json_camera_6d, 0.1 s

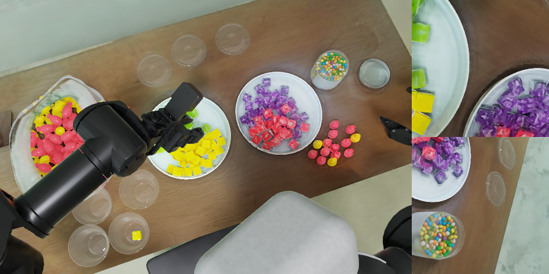R 416 -78 945, -58 -43 69, 72 -67 18, 92. L -29 -29 1056, 39 -11 91, 68 70 -21, 27. Camera 1105, 0 -23 -97
{"right": {"position": [0.416, -0.078, 0.945], "rotation": [-0.384, -0.604, -0.698, 0.719, -0.671, 0.184], "gripper": 0.092}, "left": {"position": [-0.029, -0.029, 1.056], "rotation": [0.619, -0.701, -0.355, 0.680, 0.704, -0.205], "gripper": 0.027}}

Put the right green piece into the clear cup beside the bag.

{"right": {"position": [0.416, -0.078, 0.945], "rotation": [-0.384, -0.604, -0.698, 0.719, -0.671, 0.184], "gripper": 0.092}, "left": {"position": [-0.018, -0.031, 1.068], "rotation": [0.613, -0.746, -0.259, 0.725, 0.662, -0.191], "gripper": 0.027}}
